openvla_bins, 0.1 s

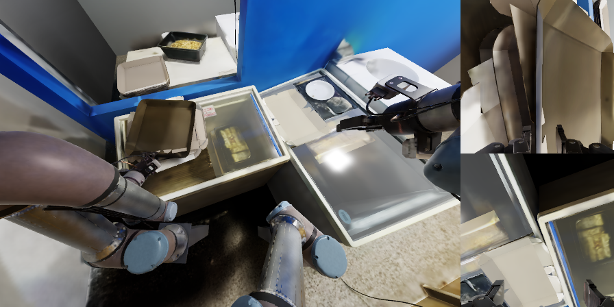R 388 -80 411, 3 -2 100, -100 -2 3, 88. L -414 14 715, 0 -52 86, 5 -85 -52, 30. Camera 749, -1 -46 -89

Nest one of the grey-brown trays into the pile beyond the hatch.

128 128 128 128 128 128 255 128 127 129 128 128 128 88
